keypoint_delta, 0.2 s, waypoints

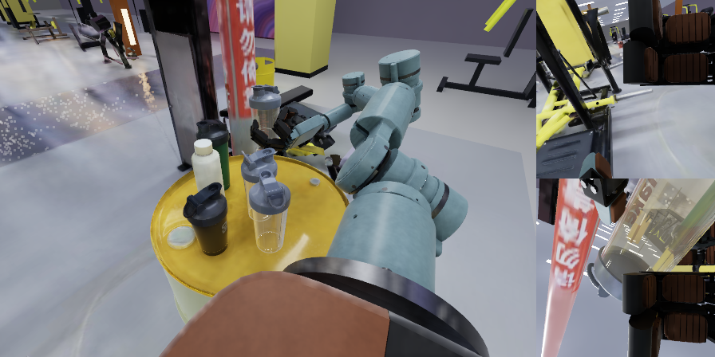R 0 324 717, -61 -46 64, 66 15 73, 75, tips -68 -62 114, -96 -155 118, -69 -161 116, -14 -82 62, 5 -92 52. L -495 711 -211, -88 46 11, 17 9 98, 147, tips -81 47 121, -118 210 87, -92 222 82, -12 82 61, 8 92 53. Base. Head -61 38. Camera 532, 0 60 80, 100 0 0

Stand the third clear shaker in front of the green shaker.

R499508500532504532468489462t500500500i500500500m500500500r500500500l500500500 L500500500r500500500 B500500500
